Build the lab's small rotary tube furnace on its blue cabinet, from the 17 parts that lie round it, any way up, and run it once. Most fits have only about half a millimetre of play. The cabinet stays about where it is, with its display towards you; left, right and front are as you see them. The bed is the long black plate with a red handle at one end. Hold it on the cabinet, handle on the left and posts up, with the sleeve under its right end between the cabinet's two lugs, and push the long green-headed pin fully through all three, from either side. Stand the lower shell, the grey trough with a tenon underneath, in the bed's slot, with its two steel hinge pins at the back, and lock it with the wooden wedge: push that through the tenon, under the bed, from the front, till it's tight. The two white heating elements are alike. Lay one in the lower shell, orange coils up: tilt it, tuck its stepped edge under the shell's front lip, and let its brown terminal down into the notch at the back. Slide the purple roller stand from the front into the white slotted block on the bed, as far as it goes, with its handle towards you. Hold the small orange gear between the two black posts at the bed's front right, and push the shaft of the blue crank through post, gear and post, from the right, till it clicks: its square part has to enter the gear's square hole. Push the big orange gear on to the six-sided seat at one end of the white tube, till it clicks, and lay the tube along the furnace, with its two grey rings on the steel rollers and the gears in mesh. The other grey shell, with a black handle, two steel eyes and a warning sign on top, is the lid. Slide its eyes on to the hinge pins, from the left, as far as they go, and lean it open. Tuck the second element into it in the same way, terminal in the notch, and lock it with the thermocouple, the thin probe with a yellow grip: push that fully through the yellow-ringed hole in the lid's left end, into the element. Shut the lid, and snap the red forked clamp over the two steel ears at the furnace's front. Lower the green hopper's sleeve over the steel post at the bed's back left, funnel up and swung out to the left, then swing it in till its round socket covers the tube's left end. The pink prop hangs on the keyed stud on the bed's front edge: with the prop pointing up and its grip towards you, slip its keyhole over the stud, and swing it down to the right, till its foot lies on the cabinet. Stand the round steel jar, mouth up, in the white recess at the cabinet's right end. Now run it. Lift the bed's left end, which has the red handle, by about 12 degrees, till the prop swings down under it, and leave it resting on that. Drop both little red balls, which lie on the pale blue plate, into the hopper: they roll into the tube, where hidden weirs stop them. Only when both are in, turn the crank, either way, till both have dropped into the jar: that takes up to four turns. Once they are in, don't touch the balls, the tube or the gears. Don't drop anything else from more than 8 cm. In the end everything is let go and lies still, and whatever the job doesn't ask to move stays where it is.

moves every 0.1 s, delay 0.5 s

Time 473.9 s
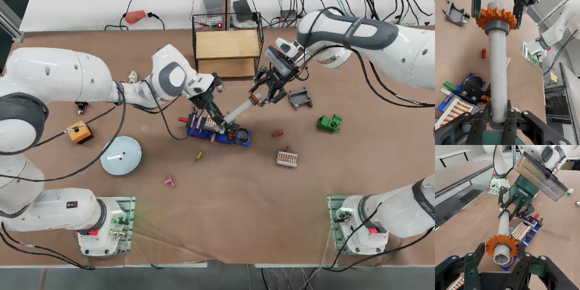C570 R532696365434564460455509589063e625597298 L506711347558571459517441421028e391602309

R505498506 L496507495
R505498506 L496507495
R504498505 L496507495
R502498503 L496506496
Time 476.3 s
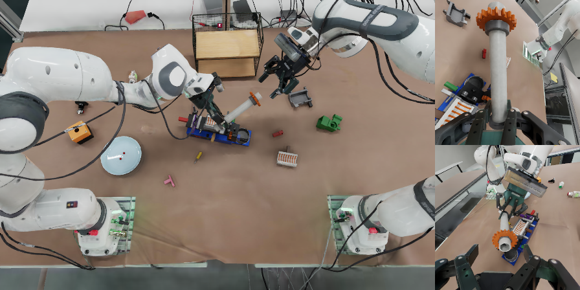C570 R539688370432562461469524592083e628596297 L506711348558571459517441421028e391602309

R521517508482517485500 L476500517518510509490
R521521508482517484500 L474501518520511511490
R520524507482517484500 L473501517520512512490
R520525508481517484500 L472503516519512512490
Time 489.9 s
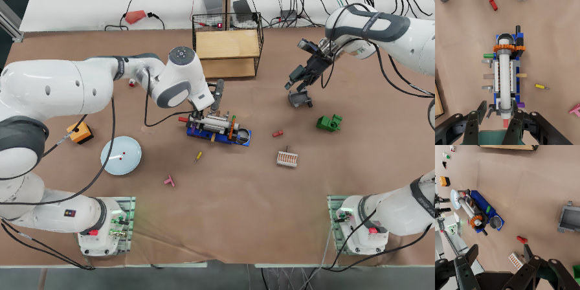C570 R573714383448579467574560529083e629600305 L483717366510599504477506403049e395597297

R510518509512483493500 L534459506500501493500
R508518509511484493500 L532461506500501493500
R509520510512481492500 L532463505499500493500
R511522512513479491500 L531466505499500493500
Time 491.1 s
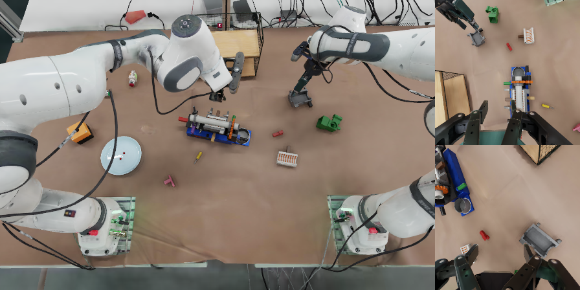C570 R583725390478596481554528579083e626600304 L505687368526596510477516404044e396595291

R511529518508474487500 L510498503497499498500
R511528518507474486500 L509500503497499498500
R511528517506473486500 L506502502
R510528517505473486500 L503502502
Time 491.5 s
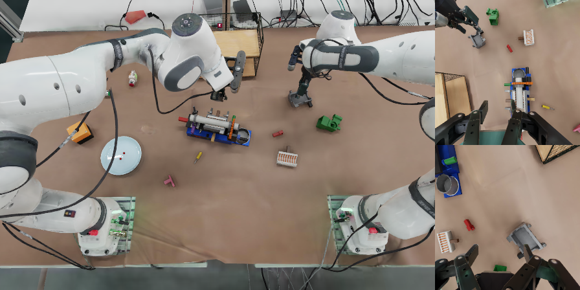C570 R587730393492599488535514593083e624601305 L506686368526596511477517404044e396595291

R509529516504473486500
R508528515503475487500
R505524513502481490500 L498498499
R504521512502484491500 L498498499
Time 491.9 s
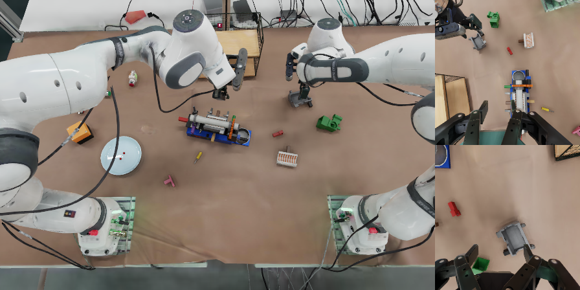C570 R591735396506600496513504599083e622603307 L508685368527596509478515404044e397596293

R503519512502485492500 L498498499
R502515511501488493500 L497499499
R501516510501491495500 L497499499
R501516510501494496500 L497499500
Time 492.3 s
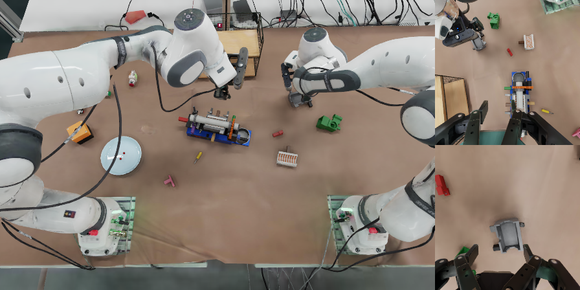C570 R594741398518598502489500599083e619605309 L509686369528596507478514403044e397596294

R502517511501495497500 L497499500
R502518511501495497500 L497499500
R501517511501496497500 L497499499
R500514510502496497500 L497500499
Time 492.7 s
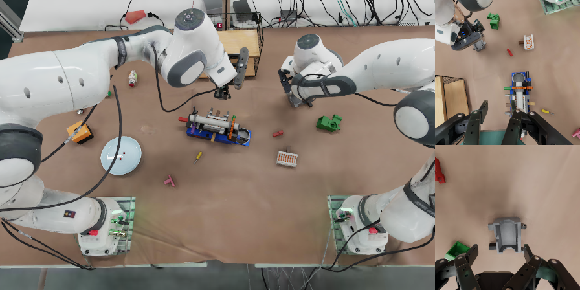C570 R595744398523597504478501598083e617607311 L509686369528596507478514403044e397596294

R499511510502496498500 L498500499
R499509510502496498500 L498501499
R499509509501497498500 L498502499
R499509508501497497500 L498502499
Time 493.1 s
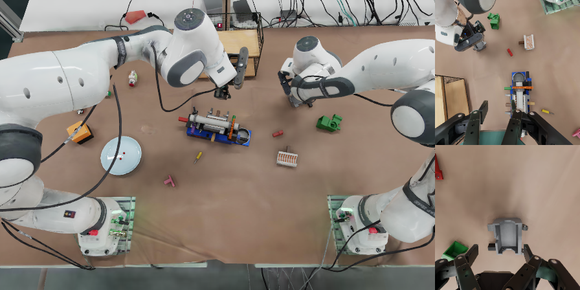C570 R596747399524597504476501597083e616608312 L509686369528596508479514403044e397596294

R499508508501497498500 L499502499
R498507508
R498504507
R499501505
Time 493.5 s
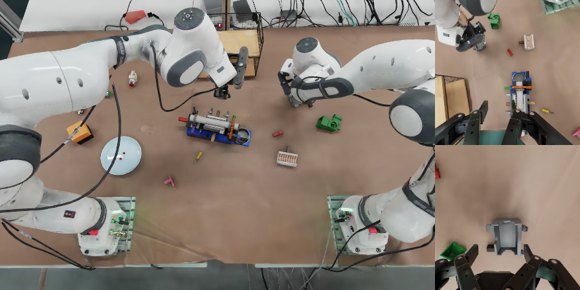C570 R596748399524597505476501597083e616608312 L509685369528596508478514403044e397596294

R499499503
R500498500
R501497498
R501498497
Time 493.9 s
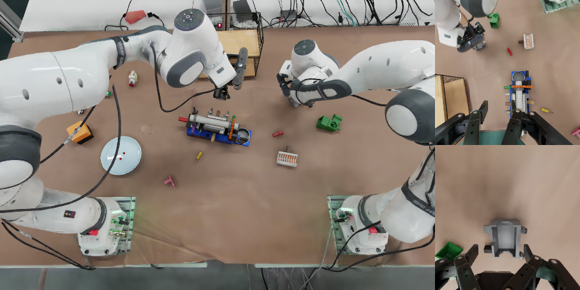C570 R596750400525597506473501596083e615610313 L508686368528596508478514403044e397596294

R501498497
R501498497
R501498497
R501498497
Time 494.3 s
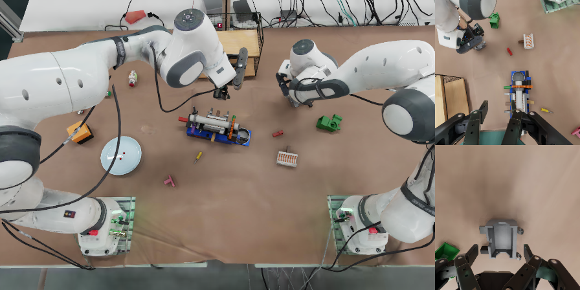C570 R596750402525596507473500596083e614611314 L508686368528596508478514403044e397596293

R501498497
R501498497
R501503498
R502507499
R502510499
R502512500
R502514501
R502516502
R502517503
R502517504
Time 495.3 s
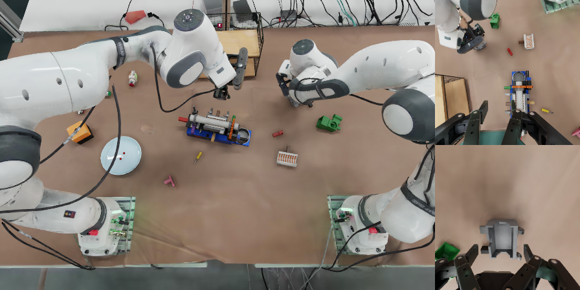C570 R596750402526596507473501596083e614611314 L508686369528596508479514403044e397596293

R501517505
R501517505
R501517505
R501517506
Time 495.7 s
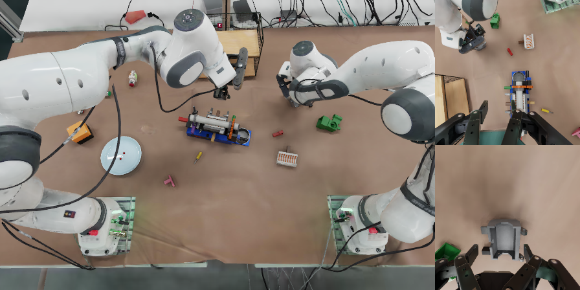C570 R597752401526596506473502596083e614611315 L508686369528596508479514403044e397596293

R501516506
R501515506
R501513506
R500512506
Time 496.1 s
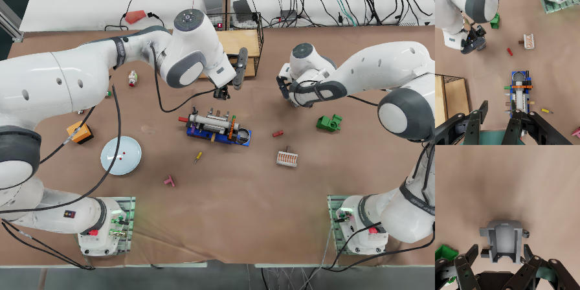C570 R597755401526596506473502596083e613612316 L508686369528596508479514403044e397596293

R500511506
R499510506
R499509506
R499509506
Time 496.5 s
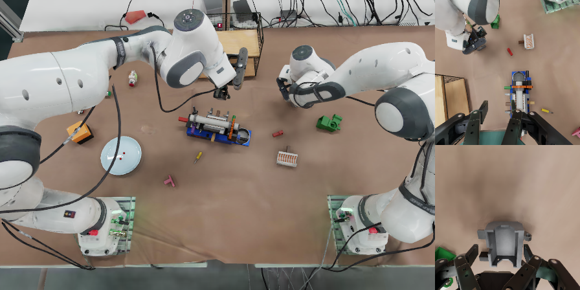C570 R598757400527596506473502596083e613613317 L508686369528596508479514403044e397596293

R499508506
R500508506
R500506505
R500503504
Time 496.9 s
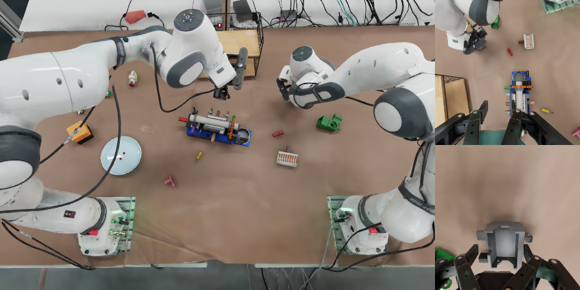C570 R598758400527596506473502596083e612614317 L508686369528596508479514403044e397596293

R499500503
R498499501
R498498500
R498499499
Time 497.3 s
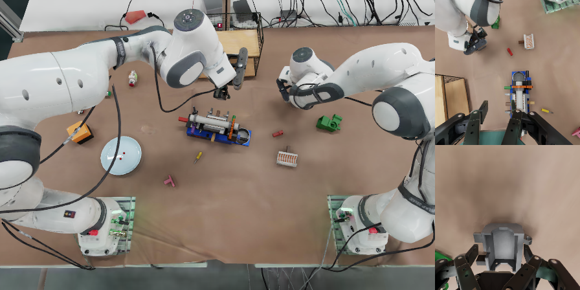C570 R598760401526596506472501596083e612615318 L508686369528596508479514403044e397596293

R499499498
R499499498
R500499498
R501499498
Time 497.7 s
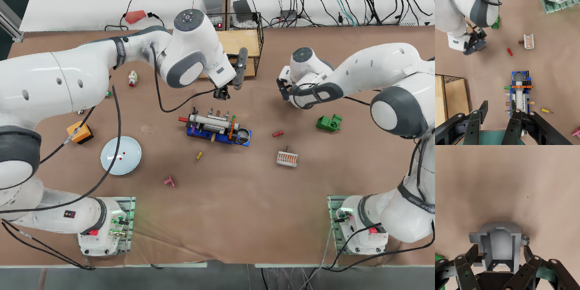C570 R599761402526596507473500596083e612616319 L508686369528596508479514403044e397596293

R501499498
R501499498
R501499498
R501499498500500499460
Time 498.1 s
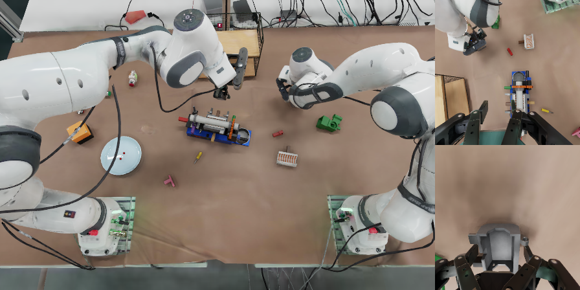C570 R598761402525596507473500596083e612616319 L508686369528596508479514403044e397596293

R501499498500500499460
R500499499500500500460
R500499499500500500460
R500499499500500500460
R500499499500500500460
hold
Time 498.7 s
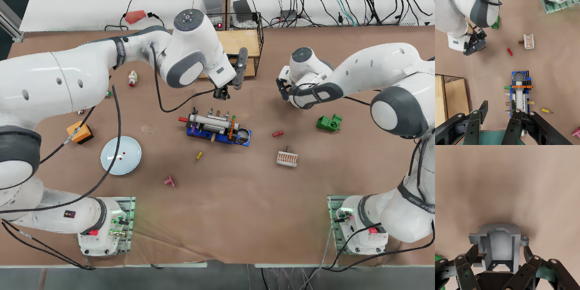C570 R598761402526596507473500596075e612616319 L508686369528596508479514403044e397596293

hold
hold
hold
hold
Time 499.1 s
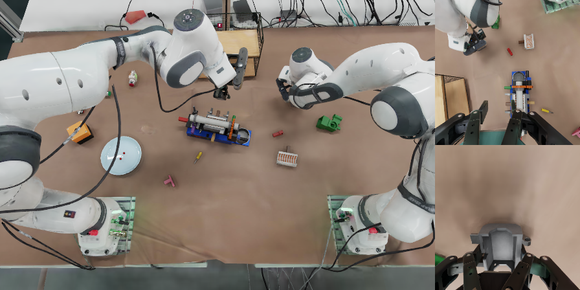C570 R598761402526596507473500596066e612615319 L508686369528596508479514403044e397596293

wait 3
R500489499
R500478499
R499472499500495500490
R498468499501489500490
R494468496501481499490
R491471492502475498490
R487474489502472498490
R482477488502471498490
R481479488503471498490
R480480489503471497490
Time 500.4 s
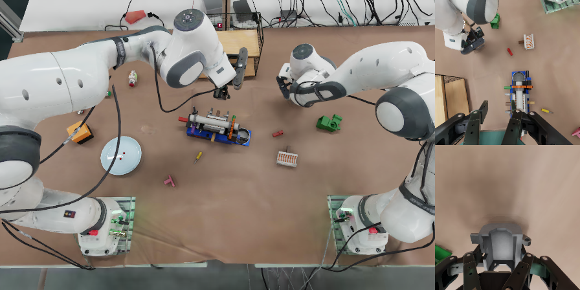C570 R598755403526596509469500595066e613613316 L508685369528596508479514403044e397596293

R479481489504471497490
R479481489504471496490
R479481490504471495490
R480481490504471494490
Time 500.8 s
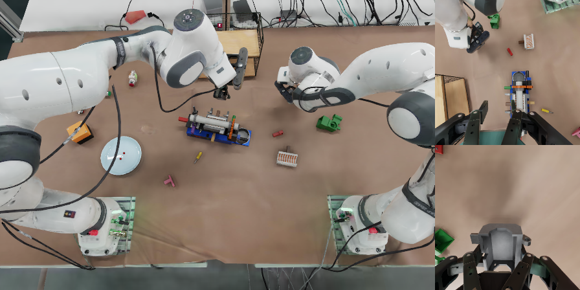C570 R594748401527595518446500584066e614608311 L508685369528596508479514403044e397596293

R480481491505472494490
R480481491506472493490
R480482490506473492490
R479482489506474492490
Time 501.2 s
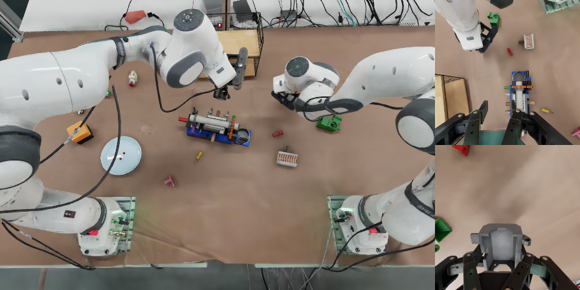C570 R587744398525593529425500566066e615604306 L508685369528596508479514403044e397596293

R478482489507475491490
R478482490507475491490
R479482490508476490490
R481482490508477489490
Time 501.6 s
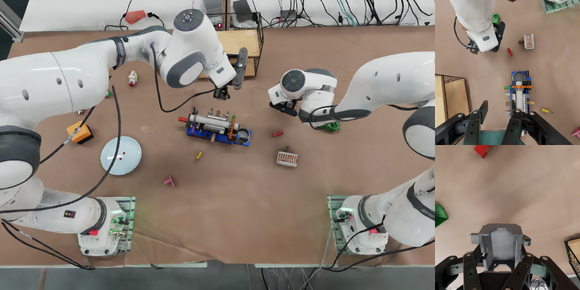C570 R580739396523589540410504543066e615602301 L508686369528596508479514403044e397596294

R482482490509479488490
R482481490510479487490
R481481490510480486490
R481482489511480486490
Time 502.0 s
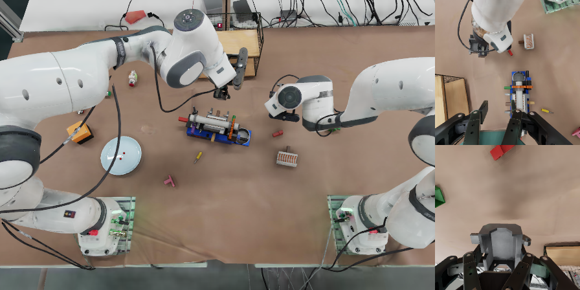C570 R573735393520583552402512518066e614600297 L508686369528596508479514403044e397596294

R480482489511481485490
R480482488511481484490
R480482488511482484490
R480482489511481483490
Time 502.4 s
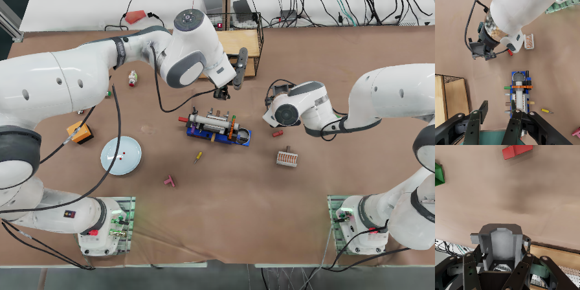C570 R567732390517575564403524497066e614599294 L508686369528596508479514403044e397596294

R481483489511482481490
R482483489511482480490
R482484489511483479490
R481485489511484478490
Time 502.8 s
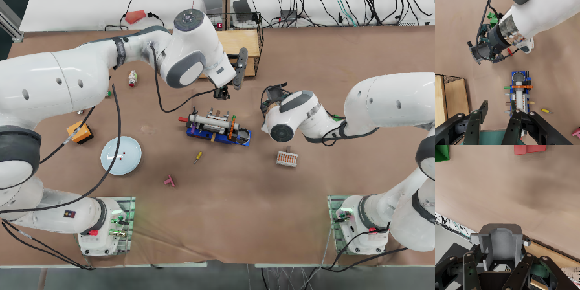C570 R560728388514565575410540483066e612598291 L508686369528596508479514403044e397596294

R481486490512485477490
R480488490512486476490
R480491491512487476490
R479494491512487475490
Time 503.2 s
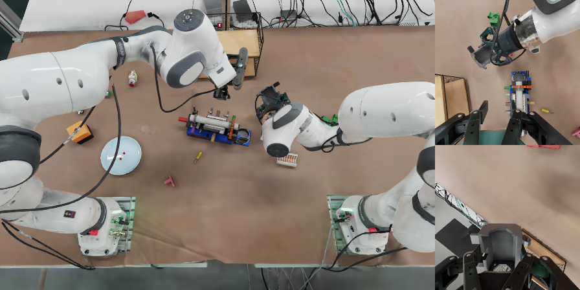C570 R554723385510553584422557474066e610598288 L508686369528596508479514403044e397596294

R478496492512488474490
R478498492512489474490
R478498492512491474490
R476498493512492473490
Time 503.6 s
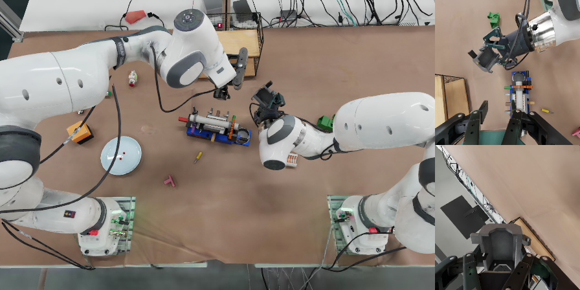C570 R548717381507539592439574473066e607599285 L508686369528596508479514403043e397596294

R475498494512493473490
R473498495513493472490
R473498495513494472490
R474500495512496473490
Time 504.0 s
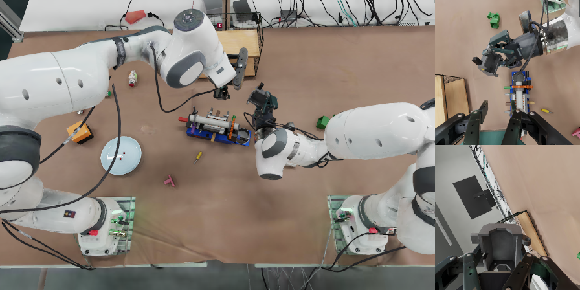C570 R542713378503525597460589478066e603600283 L508686369528596508479514403043e397596294

R480503498509498479490
R481504499508499481490
R483504500507499482490
R485504500506499482490
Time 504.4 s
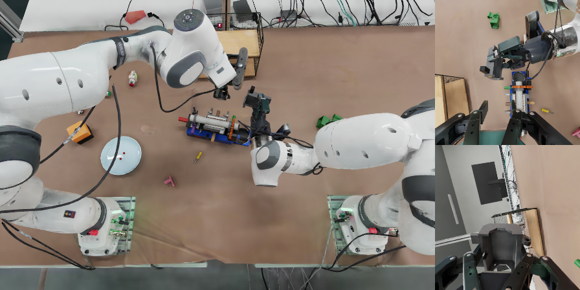C570 R536709374500512599484598488066e598602282 L508686369528596508479514403043e397596294

R486505500506500484490
R487505500505500485490
R487505500506500485490
R488506500505500486490
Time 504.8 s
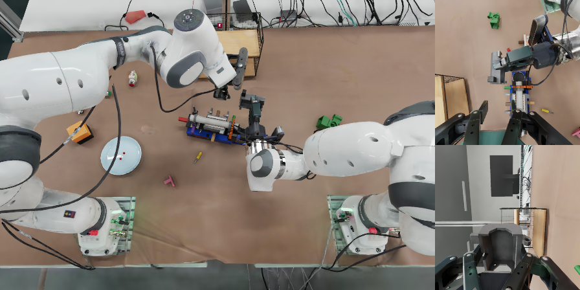C570 R531707372498502600502600498066e593605281 L508686369528596508479514403043e397596294

R490507501505501487490
R491508501504501487490
R492508502503501489490
R494508503502501491490
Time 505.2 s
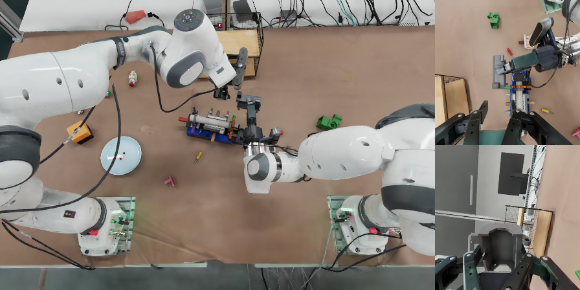C570 R528706371497497600513599503066e591607280 L508686369528596508479514403043e397596294

R495508504501501493490
R496508504501501494490
R496508504501501495490
R497508504501501495490
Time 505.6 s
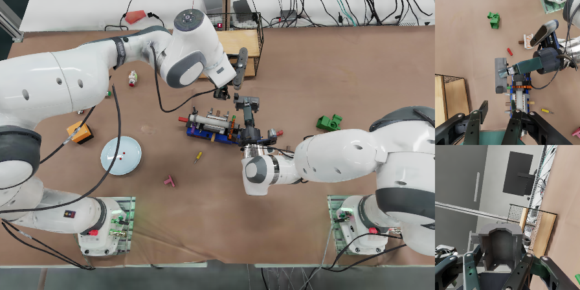C570 R526705370496493600522597507066e589609280 L508686369528596508479514403043e397596294

R497507504501501496490
R498506504501501497490
R499503503
R500501502
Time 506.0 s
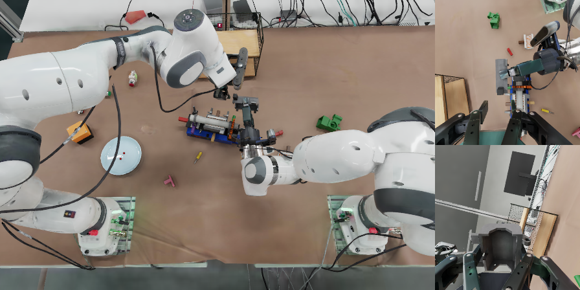C570 R525705370496493600524597508066e588609280 L508686369528596508479514403043e397596294

hold
R501497500
R502497499
R502498499
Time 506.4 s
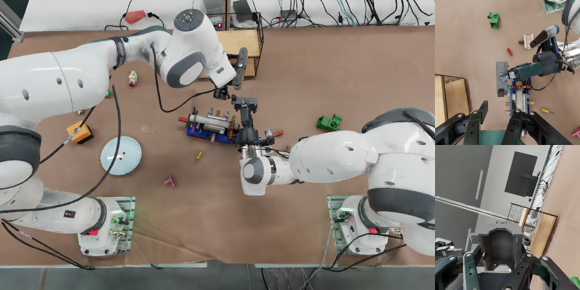C570 R524707371496492600528596509066e586611280 L508686369528596508479514403043e397596294

R502498499
R502498499
R502498499
R502498499
R502498499
R502498499 L501505501
R502498498 L503511502
R502498498 L505518503501500501500
R502498498 L507525504
R502499499 L508528503502500501500
R502499499 L509528502
L506520501
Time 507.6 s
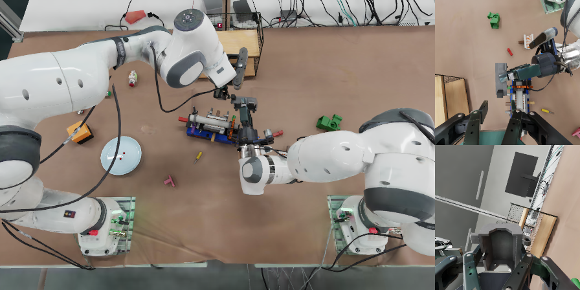C570 R524708371497492600528596509066e585612281 L508686369528596508479514403043e397596294

L503518501
L501515502502499502500
L500513503503499502500
L501512502502499502500
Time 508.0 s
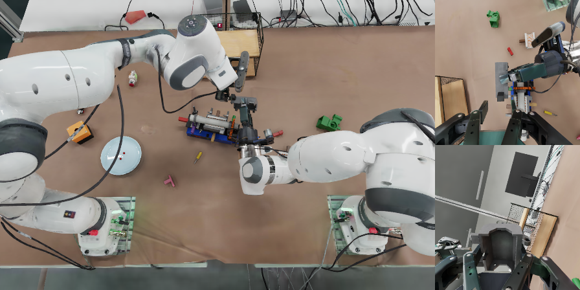C570 R524707371497492600528596509066e586611281 L510691370528596508478514404043e398598297

L501512502
L501512502
L501511503
L501510503
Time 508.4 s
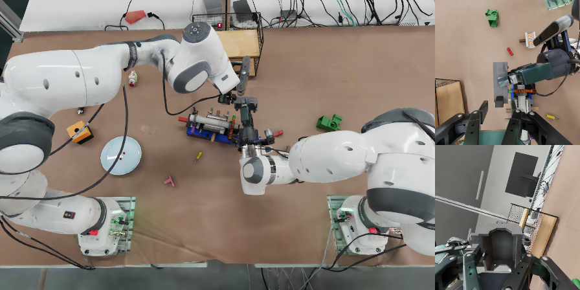C570 R525707371497492600528596509066e586611280 L512696370529596507478514404043e399600301

L501509502
L501508502
L500506502
L500504502
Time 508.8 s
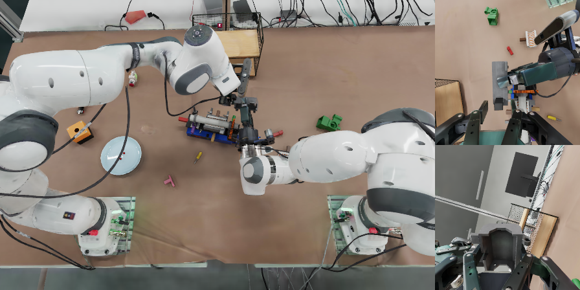C570 R525707371497492600528596509066e586611280 L513699370528596507477514404043e400601302

L499503502
L499502502503499501500
L499502502503499501500
L499502501
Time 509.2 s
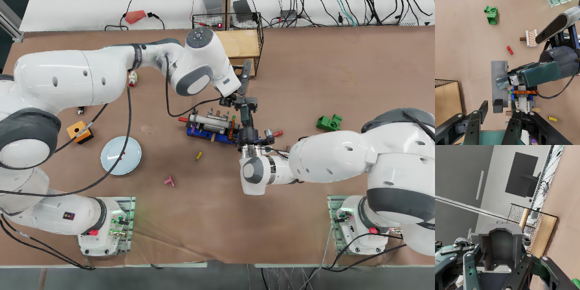C570 R525707371497492600528596509066e586611280 L513701370528596507477514404043e400601303

L498502500
L498501500
L497500500
L497500500
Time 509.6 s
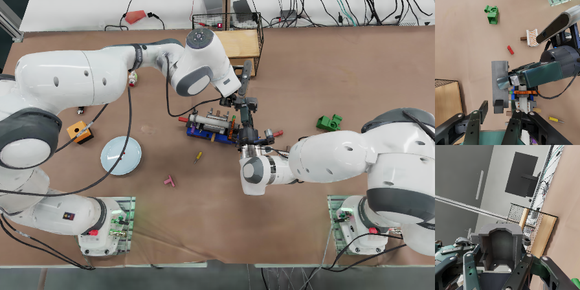C570 R524707371497492600528596509066e586611280 L513701370528596508478515404043e401602303

L498500499
L498500499
L498500498
L498500498500500501460
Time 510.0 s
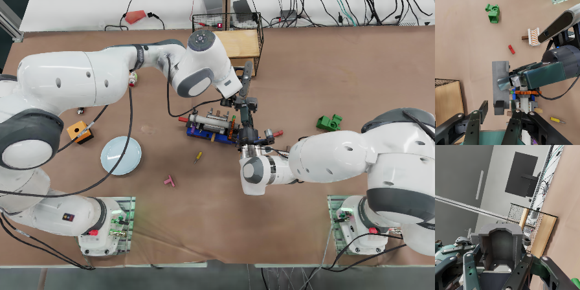C570 R524707371497492600528596509066e586611280 L514702371528596510478516404043e401602303

L498500499500500501460
L498499499500500501460
R498500499 L498498501500500500472
R498500498 L498498501500500500473
R498500498 L498498501500500500473
R498500498 L498498501
